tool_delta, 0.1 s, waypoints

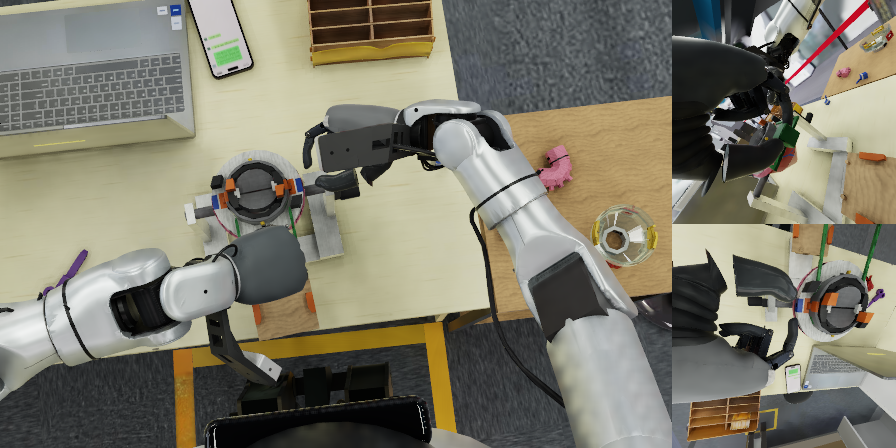R -28 1003 279, -64 54 -54, -47 28 84, 27, tips 68 94 117, 66 121 143, 46 91 76, 21 106 83, 1 113 79. L -82 1015 140, -7 94 35, -95 5 -31, 16, tips 58 -113 91, 56 -134 123, 32 -104 59, 13 -114 66, -8 -116 61. Camera 1233, 0 98 20, 100 0 0

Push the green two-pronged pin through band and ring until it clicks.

R500500500499499500503t500501499i500499500m500500500 L498501503500500499484t500500500i500500500
